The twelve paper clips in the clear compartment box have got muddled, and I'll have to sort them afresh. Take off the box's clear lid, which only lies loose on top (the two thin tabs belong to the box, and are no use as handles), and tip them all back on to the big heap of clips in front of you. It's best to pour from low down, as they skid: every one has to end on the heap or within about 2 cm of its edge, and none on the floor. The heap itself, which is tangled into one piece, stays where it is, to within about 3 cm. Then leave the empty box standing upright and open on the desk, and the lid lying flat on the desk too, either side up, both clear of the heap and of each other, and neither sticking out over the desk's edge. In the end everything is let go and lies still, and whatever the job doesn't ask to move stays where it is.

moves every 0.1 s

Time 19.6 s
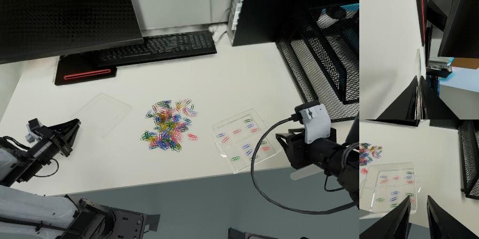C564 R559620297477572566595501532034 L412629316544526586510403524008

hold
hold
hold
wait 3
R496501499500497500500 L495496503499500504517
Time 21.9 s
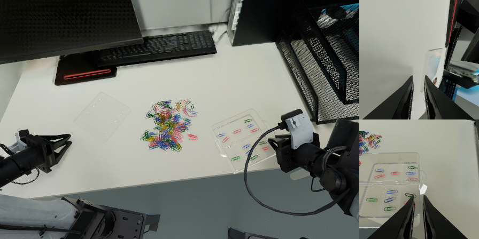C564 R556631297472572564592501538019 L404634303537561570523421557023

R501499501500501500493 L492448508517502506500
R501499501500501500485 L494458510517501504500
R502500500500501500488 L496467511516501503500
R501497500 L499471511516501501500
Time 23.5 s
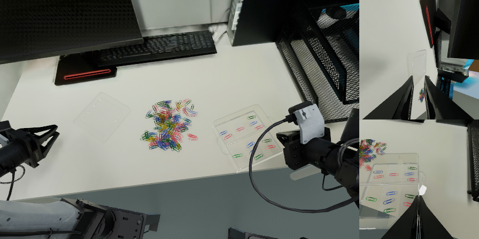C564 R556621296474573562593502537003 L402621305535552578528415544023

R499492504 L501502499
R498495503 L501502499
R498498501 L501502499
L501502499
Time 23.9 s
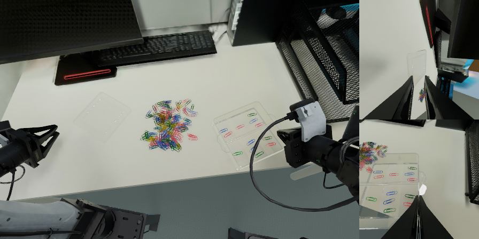C564 R556620297473572563593502538003 L402621305535552578528415544024

L501502499
L501502499
L501502499
L501502499
R497499500499501502498 L501502499
R493497500497502505498
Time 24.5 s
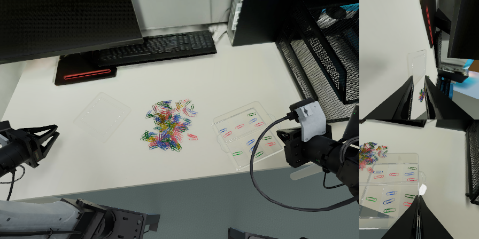C564 R556619297472572563593502538003 L402621305535552578528415544024

R478495500490507516498
R465494500484511525498
R455494499477515532498
R453496496471519535498
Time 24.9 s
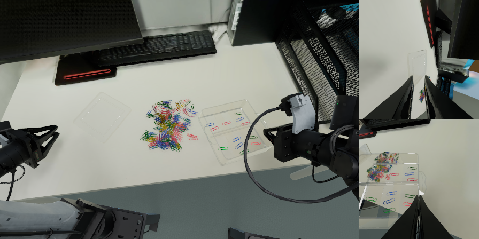C564 R545617297460574554591528529003 L402621305535552578528415545024

R452496494467521534498
R452495493464523533498
R452493493462524530498
R451492492459524527498
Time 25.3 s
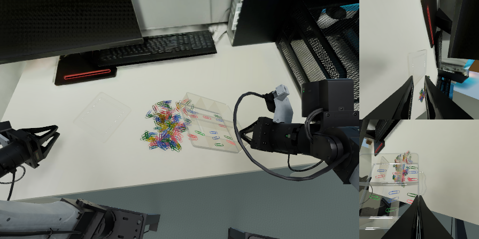C564 R529614295445575536580560498003 L402621305535552578528415545024

R451490493457524524498
R451489494456524521498
R450487495454524516498
R449487496453524513498
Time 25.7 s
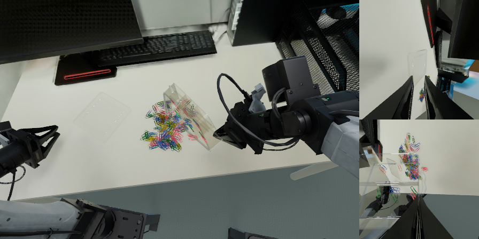C564 R512610293435575515563564455003 L402621305535552578528415545024

R447486499453524509498
R446487500452524506498
R442487501452524502498
R438488502451523499498
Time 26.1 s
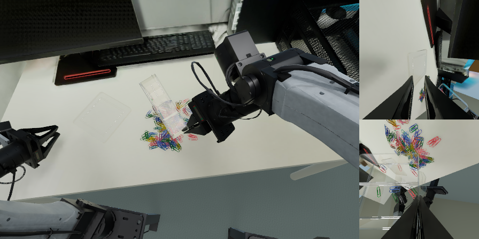C564 R496604294432573496549541423003 L402621305535552578528415545024

R441493502454521497498
R445498502457519497498
R468506501467514503498
R487511501475509509498
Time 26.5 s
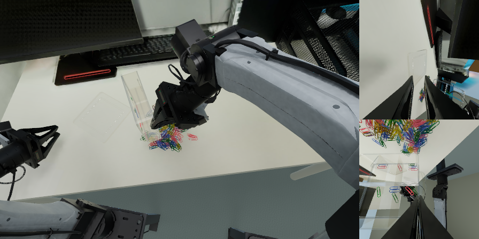C564 R477601296428566477534504406003 L402621305535552578528415545024

R502514500482505514498
R510519499484503517498
R514525497484501518498
R514526496485499519498
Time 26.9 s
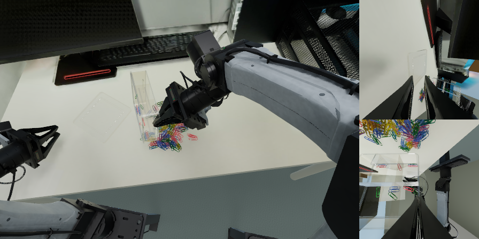C564 R478605298417549473530499405003 L402621305535552578528415545024

R513520495487498521498
R512515495489498522498
R511507496491498522498
R510503496492499521498
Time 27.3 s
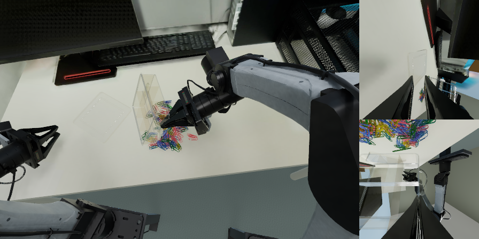C564 R482607299409529469531497405003 L402621305535552578528415545024

R508502496494499516498
R506503495495499511498
R504505496497500507498
R503504500500500505498
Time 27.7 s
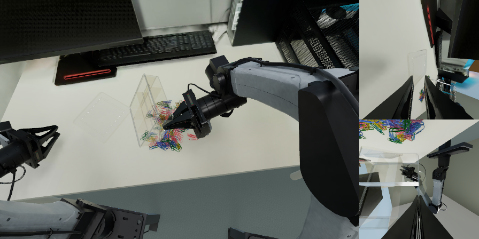C564 R483607298407518467533496406003 L402621305535552578528415545024

R503504499498501503498
R503506500
R503507499
R503508497496500500498
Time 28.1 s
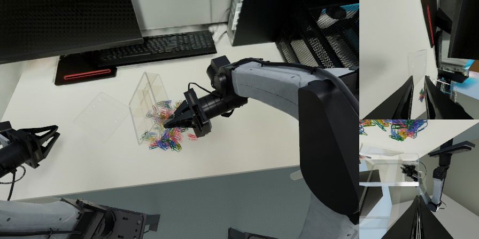C564 R483607298407516468532497405003 L402621305535552578528415545024

R502507497
R501503498
hold
hold
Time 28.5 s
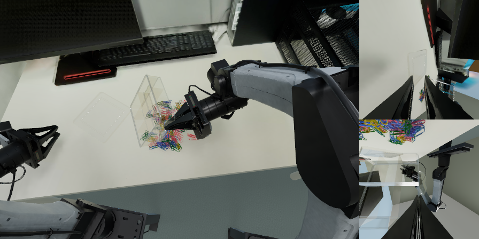C564 R483608298407515467533496406003 L402621305535552578528415545024

hold
hold
R500487503505500497498
R500475507510500494498
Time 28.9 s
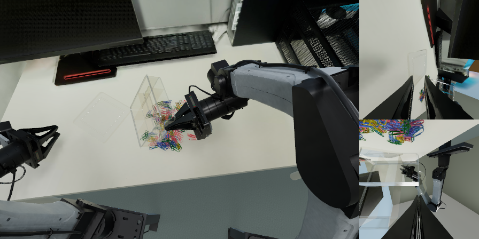C564 R484608298407516467533495406003 L402621305535552578528415545024

R508472512517500479498
R515470518523499465498
R530479524527499453498
R543491528528499446498
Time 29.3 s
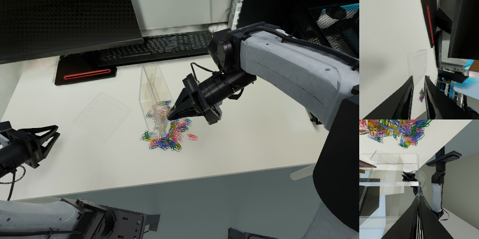C564 R488599301418548469534497406003 L402621305535552578528415545024

R558505533528499441498
R569511537529500439498
R579517542529500437498
R588521544528501436498
